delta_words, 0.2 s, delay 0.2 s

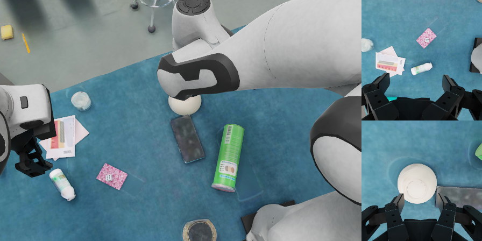R 23 761 415, 0 100 -1, 38 -1 -92, 55. L -293 578 165, 2 100 0, 30 0 -95, 85. Camera 891, 0 93 36, 100 0 0

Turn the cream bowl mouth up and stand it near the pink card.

R left 2 down 17 away 4 tipaway 0 close 1
